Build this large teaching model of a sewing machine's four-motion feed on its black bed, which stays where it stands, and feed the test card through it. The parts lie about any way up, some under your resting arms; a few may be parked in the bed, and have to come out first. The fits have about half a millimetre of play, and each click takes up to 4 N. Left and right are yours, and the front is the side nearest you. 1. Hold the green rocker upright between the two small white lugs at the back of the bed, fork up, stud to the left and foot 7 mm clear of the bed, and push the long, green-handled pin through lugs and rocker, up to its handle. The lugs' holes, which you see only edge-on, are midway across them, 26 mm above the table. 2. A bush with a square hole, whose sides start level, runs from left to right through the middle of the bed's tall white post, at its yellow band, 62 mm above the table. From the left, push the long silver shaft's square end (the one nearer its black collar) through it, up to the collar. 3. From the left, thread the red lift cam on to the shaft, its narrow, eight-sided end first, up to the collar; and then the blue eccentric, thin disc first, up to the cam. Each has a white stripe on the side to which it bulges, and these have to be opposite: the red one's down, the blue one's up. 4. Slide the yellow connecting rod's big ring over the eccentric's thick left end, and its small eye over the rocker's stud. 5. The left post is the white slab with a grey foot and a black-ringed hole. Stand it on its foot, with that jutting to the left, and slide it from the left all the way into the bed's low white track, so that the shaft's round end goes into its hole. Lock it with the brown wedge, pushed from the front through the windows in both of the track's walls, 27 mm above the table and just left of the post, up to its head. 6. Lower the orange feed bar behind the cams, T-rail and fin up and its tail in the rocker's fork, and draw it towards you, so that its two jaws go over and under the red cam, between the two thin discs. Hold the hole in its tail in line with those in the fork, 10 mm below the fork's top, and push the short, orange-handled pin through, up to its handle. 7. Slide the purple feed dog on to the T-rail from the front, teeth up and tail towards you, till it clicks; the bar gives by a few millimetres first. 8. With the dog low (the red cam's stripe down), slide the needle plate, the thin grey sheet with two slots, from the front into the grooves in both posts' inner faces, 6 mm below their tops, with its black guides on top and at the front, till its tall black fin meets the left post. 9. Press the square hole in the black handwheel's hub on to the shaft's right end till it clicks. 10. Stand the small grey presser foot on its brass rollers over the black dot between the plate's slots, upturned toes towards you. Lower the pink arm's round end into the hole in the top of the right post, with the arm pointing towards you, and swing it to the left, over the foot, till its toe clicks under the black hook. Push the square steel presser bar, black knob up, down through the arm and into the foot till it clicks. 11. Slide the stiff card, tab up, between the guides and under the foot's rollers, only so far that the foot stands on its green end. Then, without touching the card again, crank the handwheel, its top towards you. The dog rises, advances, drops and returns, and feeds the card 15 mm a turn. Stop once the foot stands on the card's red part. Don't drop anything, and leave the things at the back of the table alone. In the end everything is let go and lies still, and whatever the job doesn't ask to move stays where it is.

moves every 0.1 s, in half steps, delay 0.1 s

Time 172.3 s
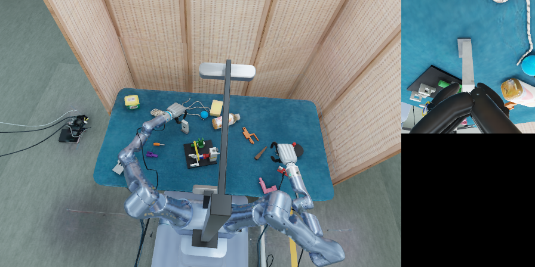C562 R595775368432569527500463593039e608728250 L475797431543586473557497582026e425727340

L506512498
L506510496
L506508498
L504510498
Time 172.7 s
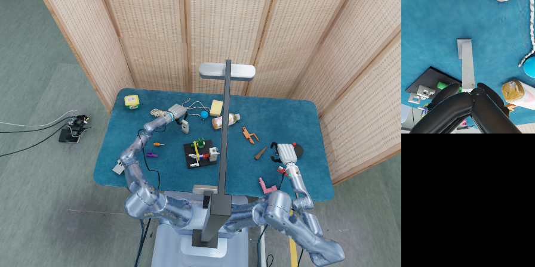C562 R595775368432569527500463593039e608728250 L476799430543586473557497582026e426729340

L504512498
L506510496
L506508496
L504506498
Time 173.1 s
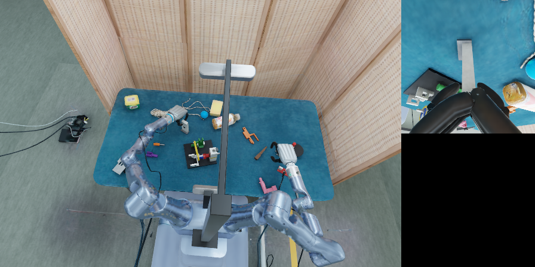C562 R595775368432569527500463593040e608728250 L477801430543586473557497582026e427731339

hold
L500502500500500500471
L500500500500500500471
L500500500500500500486
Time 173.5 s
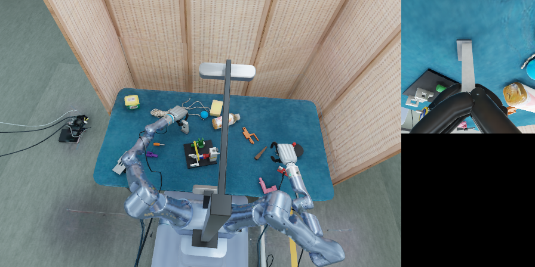C562 R595775368432569527500463593040e608728250 L477802430543586474557497582017e427731339

L500500500500500500486
L500500500500500500486
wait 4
L500476500
L500452498
L480436473506512500490
L462438445510520495490
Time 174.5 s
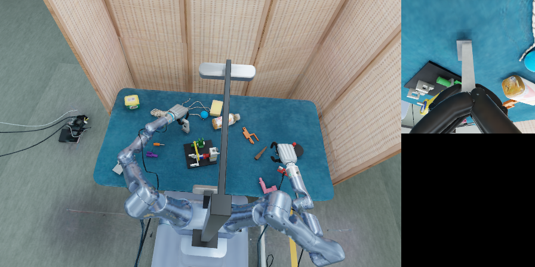C562 R595775368432569527500463593040e608728250 L478795428543586473558496581017e422728338

L454456419509526491490
L457468407509530489490
L470488394505536490490
L484498391503540492490
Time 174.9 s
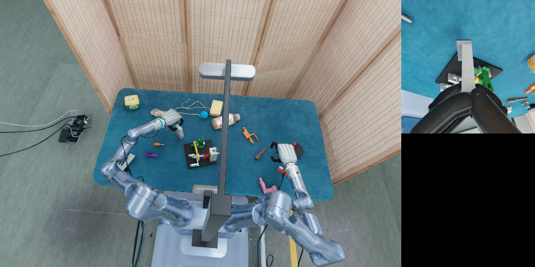C562 R595775368432569527500463593040e608728250 L468788408540586469576488564017e408728325

L508512389498542496490
L518522392496542502490
L529530404497540508490
L534536415495538510490
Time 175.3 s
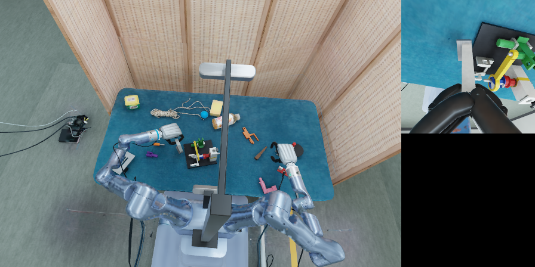C562 R595775368432569527500463593040e608728250 L471793387527586457592490539017e406729321

L537530435497532508490
L534524449496524506490
L533516465498518506490
L536510477498512504490
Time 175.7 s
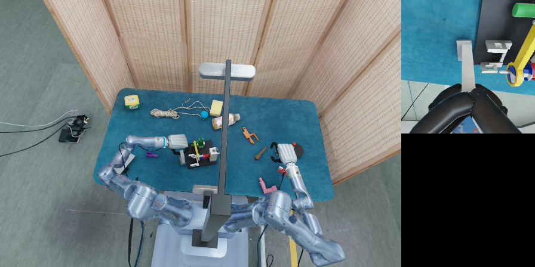C562 R595775368432569527500463593040e608728250 L478798375514586451598497521017e407729323

L531502492
L524500500
L514498503
L506500500
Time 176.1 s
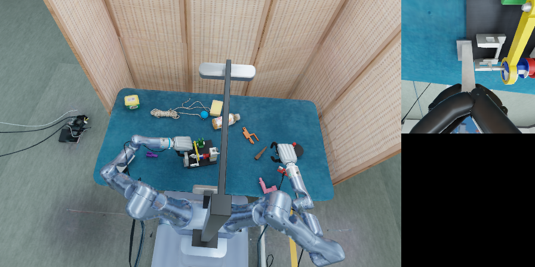C562 R595775368432569527500463593040e608728250 L482799375512586451598497519017e409730324

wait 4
L504498502
L506498502500498498490
L508498501
L508498501
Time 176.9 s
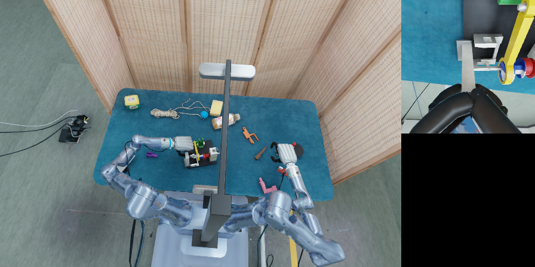C562 R595775368432569527500463593040e608728250 L483799375512586451598497520017e409730325

L506498502
L506498502
L506498502
L508498499
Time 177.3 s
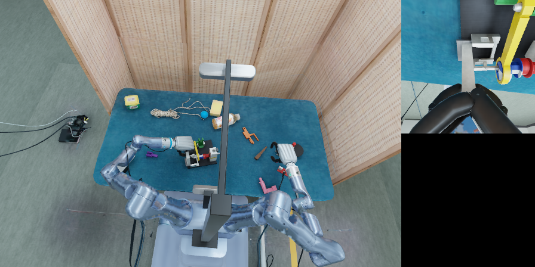C562 R595775368432569527500463593040e608728250 L484799375513586451598497520017e409730325

L508498499
L508500499
L510500501
L514498503
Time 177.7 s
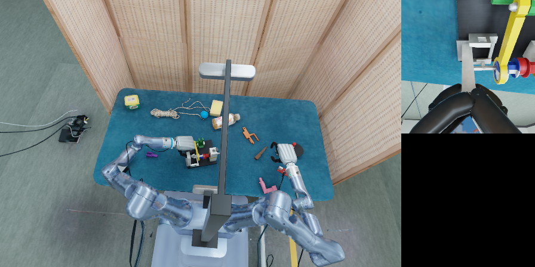C562 R595775368432569527500463593040e608728250 L486799375513586451598497520017e410730325

L514498503
L514498501
L516500501
L512498501
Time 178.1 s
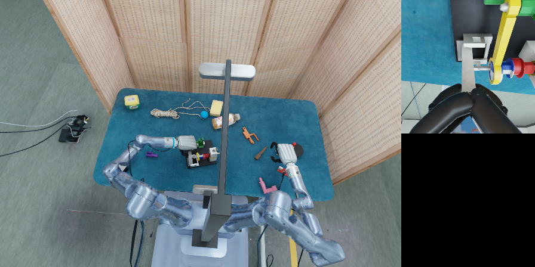C562 R595775368432569527500463593040e608728250 L488799376513586451598497520017e411731326

L508500499
L506500500
L506500500
L506500500
